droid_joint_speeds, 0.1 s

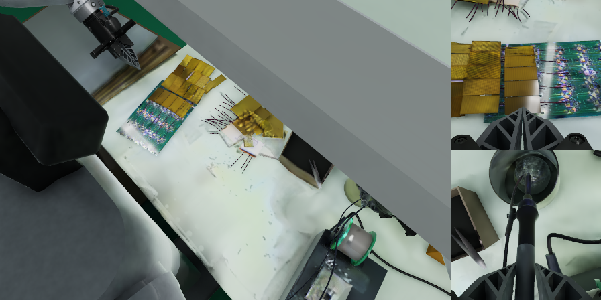R joints 3 -18 -16 -111 162 32 -60, 386 -238 142, 13 16 -98, -26 -95 -19, 14. L joints 157 -6 -129 -82 -40 -21 -70, 279 399 99, 12 -65 -75, -98 -19 0, 0. Camera 72 -155 706, 30 31 -90, 71 -70 0

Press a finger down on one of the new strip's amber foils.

[-0.01, -0.02, 0.00, 0.02, -0.01, 0.00, 0.02, 1.00, 0.00, 0.00, 0.00, 0.00, 0.00, 0.00, 0.00, 1.00]
